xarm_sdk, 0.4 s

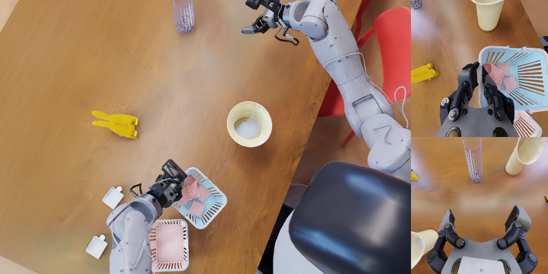R 539 -484 223, 78 13 -61, 17 -99 0, 121. L 413 58 179, -6 -75 -66, -99 12 -5, 2. Camera 288 103 1368, 11 -16 -98, -81 -59 0
right.set_servo_cartesian([539.4, -484.3, 223.1, 179.8, -52.1, 9.7])
right.set_gripper_position(850)
left.set_servo_cartesian([413.4, 58.1, 179.1, -176.0, -48.6, -100.1])
left.set_gripper_position(14)

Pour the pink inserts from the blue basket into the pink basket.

right.set_servo_cartesian([539.4, -484.2, 223.0, 179.7, -52.1, 9.7])
left.set_servo_cartesian([419.4, 73.0, 209.9, -166.8, -46.3, -109.8])
left.set_gripper_position(0)
